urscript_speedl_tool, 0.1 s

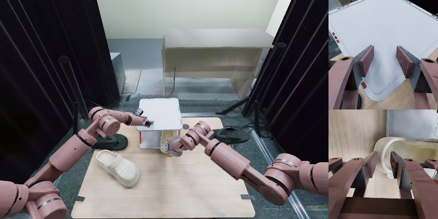R 19 726 482, -18 85 50, -3 -51 86, 24. L -86 603 571, 44 69 57, 79 1 -62, 41. Base. Camera 789, 0 68 74, 100 0 0

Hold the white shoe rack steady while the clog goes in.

speedl(in_tool([0.003, 0.081, 0.014, -0.28, 0.06, -0.01]), a=5) # right
rq_move(178) # right
speedl(in_tool([0.000, 0.000, 0.000, 0.00, 0.00, 0.00]), a=5) # left
rq_move(127) # left
set_base([0.000, 0.000, 0.00])
